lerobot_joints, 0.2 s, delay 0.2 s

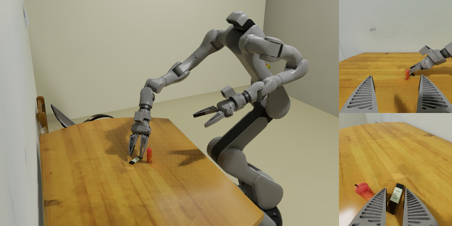R joints -6 -14 -55 -70 27 -44 22, 638 135 38, 38 59 -72, 84 -54 0, 45. L joints 126 -18 -6 -163 4 16 -20, 342 256 227, 94 -1 -35, -1 -100 2, 119. Camera 1023 1686 839, -32 -88 -34, -94 34 0
{"right_j1.pos": -5.8, "right_j2.pos": -13.8, "right_j3.pos": -55.4, "right_j4.pos": -70.0, "right_j5.pos": 26.8, "right_j6.pos": -43.8, "right_j7.pos": 21.6, "right_grip.pos": 38, "left_j1.pos": 126.3, "left_j2.pos": -17.9, "left_j3.pos": -6.3, "left_j4.pos": -163.3, "left_j5.pos": 4.2, "left_j6.pos": 15.9, "left_j7.pos": -20.3, "left_grip.pos": 99}

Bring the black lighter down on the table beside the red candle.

{"right_j1.pos": -7.6, "right_j2.pos": -14.7, "right_j3.pos": -54.5, "right_j4.pos": -73.1, "right_j5.pos": 27.1, "right_j6.pos": -45.8, "right_j7.pos": 19.0, "right_grip.pos": 45, "left_j1.pos": 126.3, "left_j2.pos": -17.9, "left_j3.pos": -6.3, "left_j4.pos": -163.3, "left_j5.pos": 4.2, "left_j6.pos": 15.9, "left_j7.pos": -20.3, "left_grip.pos": 99}
